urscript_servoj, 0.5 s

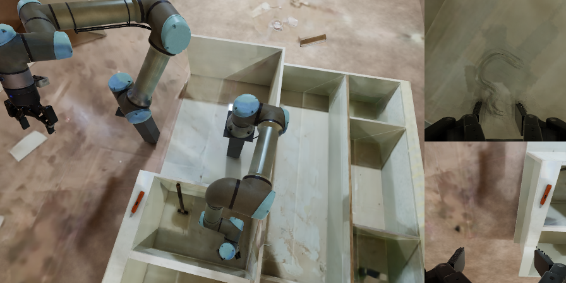R joints 44 -127 111 -96 -70 -42, 375 -370 881, 49 -1 -87, -1 100 -2, 87. L joints 83 -13 88 -158 -79 -133, 596 416 67, -11 20 -97, -81 -59 -3, 45. Camera 574 270 1586, -37 -8 -93, -21 98 0
servoj([0.7654, -2.2187, 1.9299, -1.6768, -1.2223, -0.7299]) # right
rq_move(0) # right
servoj([1.4491, -0.2228, 1.5354, -2.7565, -1.3860, -2.3238]) # left
rq_move(124) # left

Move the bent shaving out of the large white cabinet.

servoj([1.4493, -0.2228, 1.5335, -2.7551, -1.3861, -2.3222]) # left
rq_move(227) # left
